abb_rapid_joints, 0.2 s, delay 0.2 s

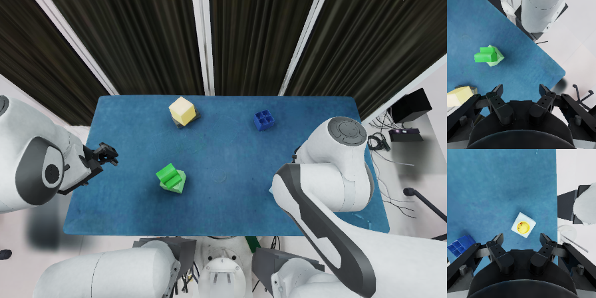R joints 7 -30 6 -167 4 137 56, 314 -184 165, -1 0 -100, -100 3 1, 85. L joints 14 -52 16 -166 14 115 109, 240 389 246, 0 0 -100, -70 71 0, 85. Camera 114 21 851, 37 4 -93, 12 -99 0
T_ROB_R: MoveAbsJ [7.2,-29.6,5.5,-167.3,4.1,137.1,55.8], vmax, fine, tool0;
T_ROB_R: g_MoveTo 85.0;
T_ROB_L: MoveAbsJ [14.1,-51.7,16.3,-166.4,13.8,115.0,108.8], vmax, fine, tool0;
T_ROB_L: g_MoveTo 84.8;

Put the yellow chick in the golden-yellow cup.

T_ROB_R: MoveAbsJ [7.2,-37.7,5.3,-165.0,4.0,127.0,55.8], vmax, fine, tool0;
T_ROB_L: g_MoveTo 84.5;
